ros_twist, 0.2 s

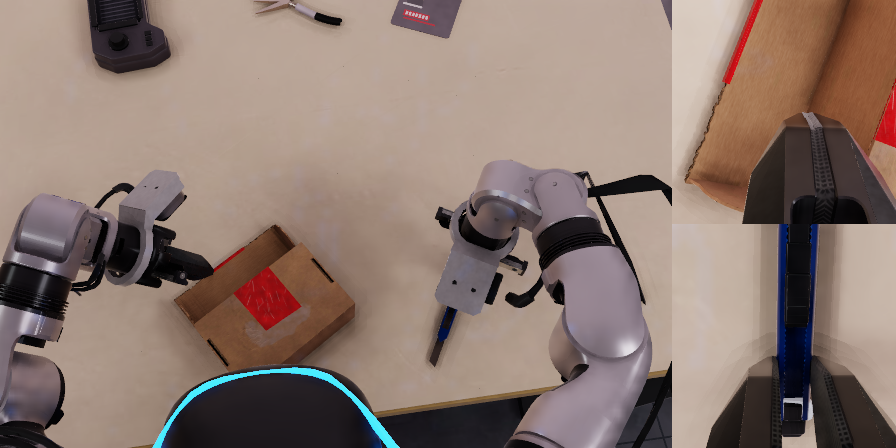R 294 -207 17, -9 6 -99, 48 88 1, 13. L 312 92 60, 0 -61 -79, -46 -70 55, 0. Camera 31 -32 791, 40 -3 -92, -11 -99 -1

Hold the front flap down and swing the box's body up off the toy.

right_twist: {linear: {x: -0.002, y: -0.002, z: 0.001}, angular: {x: 0.00, y: 0.00, z: 0.00}}
right_gripper: {position: 0.000}
left_twist: {linear: {x: 0.000, y: 0.004, z: -0.001}, angular: {x: 0.01, y: 0.00, z: 0.00}}
left_gripper: {position: 0.000}
